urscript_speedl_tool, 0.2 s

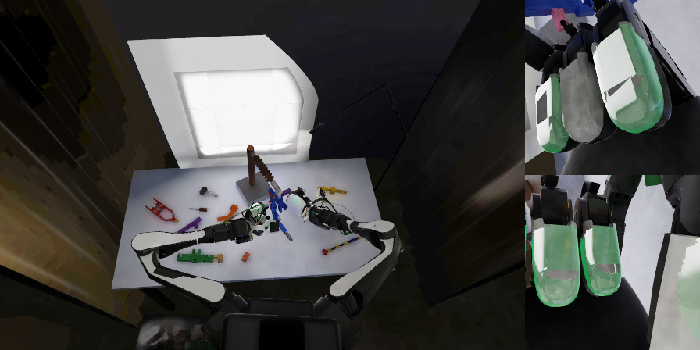R 191 1265 724, 12 94 32, 95 -1 -31, 17, tips 45 98 72, 49 55 77, 24 79 11, 36 79 -5, 51 78 -21. L 17 1045 571, 34 2 94, 1 100 -3, 0, tips 22 -88 63, 22 -60 66, 16 -78 7, 32 -76 -5, 50 -74 -17. Camera 1306, 0 83 56, 100 0 0

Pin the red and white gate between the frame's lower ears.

speedl(in_tool([0.009, -0.005, -0.059, 0.08, -0.08, 0.05]), a=5) # right
rq_move(255) # right
set_thumb([0.000, 0.000, 0.000]) # right
set_index([0.000, 0.000, 0.000]) # right
set_middle([0.000, 0.000, 0.000]) # right
set_ring([0.000, 0.000, 0.000]) # right
set_little([0.000, 0.000, 0.000]) # right
speedl(in_tool([-0.091, 0.060, 0.036, -0.32, -0.27, -0.10]), a=5) # left
rq_move(250) # left
set_thumb([-0.001, -0.007, 0.003]) # left
set_index([0.000, 0.000, 0.000]) # left
set_middle([0.000, 0.000, 0.000]) # left
set_ring([0.000, 0.000, 0.000]) # left
set_little([0.000, 0.000, 0.000]) # left
